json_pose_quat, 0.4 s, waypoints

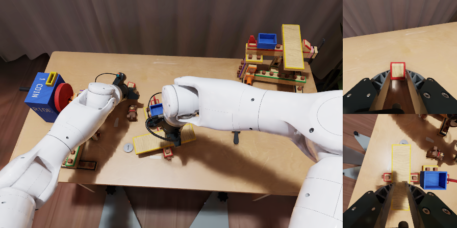R 410 -7 108, 4 20 -98, 94 32 11, 23. L 648 165 12, 68 -20 -71, -28 -96 0, 31. Camera 105 -46 829, 47 3 -88, 7 -100 0
{"right": {"position": [0.410, -0.007, 0.108], "rotation": [0.040, -0.577, -0.811, -0.093], "gripper": 0.023}, "left": {"position": [0.648, 0.165, 0.012], "rotation": [0.056, 0.914, -0.132, 0.379], "gripper": 0.031}}

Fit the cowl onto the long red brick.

{"right": {"position": [0.413, -0.019, 0.108], "rotation": [0.041, -0.576, -0.811, -0.093], "gripper": 0.024}, "left": {"position": [0.647, 0.163, 0.023], "rotation": [0.057, 0.914, -0.133, 0.378], "gripper": 0.000}}
